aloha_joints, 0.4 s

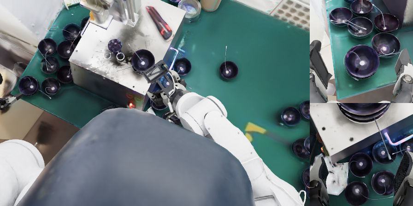R joints -41 -64 28 -113 -42 7 63, 366 86 199, 30 64 -71, 90 -45 -2, 97. L joints 153 -42 -114 -72 61 -36 58, 147 577 125, 92 -24 -31, -25 -97 0, 96. Camera 169 8 978, 17 8 -98, 44 -90 0
[2.664, -0.730, -1.998, -1.255, 1.065, -0.628, 1.008, 0.80, -0.712, -1.113, 0.483, -1.977, -0.737, 0.126, 1.096, 0.80]

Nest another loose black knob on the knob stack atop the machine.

[2.664, -0.730, -1.998, -1.255, 1.065, -0.628, 1.008, 0.80, -0.895, -0.956, 0.450, -2.135, -0.874, 0.267, 1.007, 0.81]
